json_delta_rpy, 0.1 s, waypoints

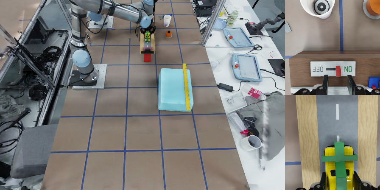R 481 -7 110, 0 0 -100, -100 2 0, 43. L 539 261 158, 0 0 -100, -3 -100 0, 34. Camera 434 -1117 997, 0 49 -87, 100 -1 -1

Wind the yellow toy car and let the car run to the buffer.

{"right": {"position": {"x": -0.9, "y": 5.4, "z": -1.0}, "rotation": {"roll": -0.7, "pitch": -0.1, "yaw": 0.0}, "grip": 0.03}, "left": {"position": {"x": 0.0, "y": -0.1, "z": 0.4}, "rotation": {"roll": -0.4, "pitch": 0.5, "yaw": 0.6}}}
